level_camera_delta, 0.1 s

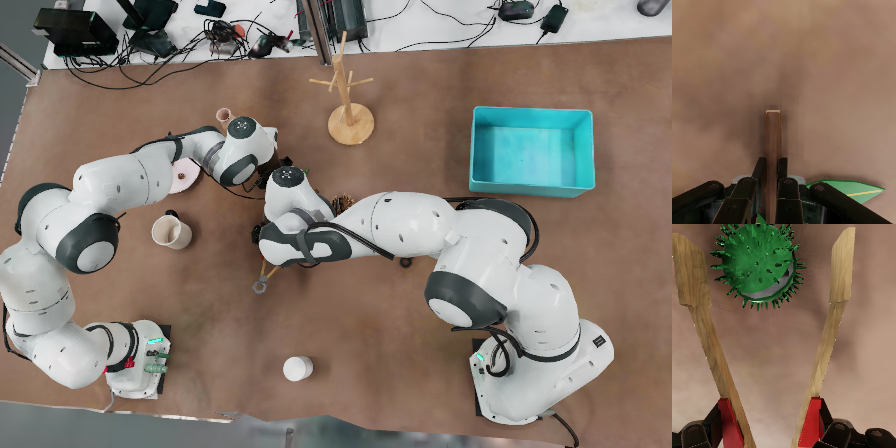R -328 1122 238, -32 90 -29, 90 19 -38, 73. L -351 1228 506, 1 100 0, 77 -1 64, 14. Camera 1247, -13 95 28, 99 14 0

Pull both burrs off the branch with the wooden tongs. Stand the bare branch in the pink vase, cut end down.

R489518504502498499499 L500501498500500501486
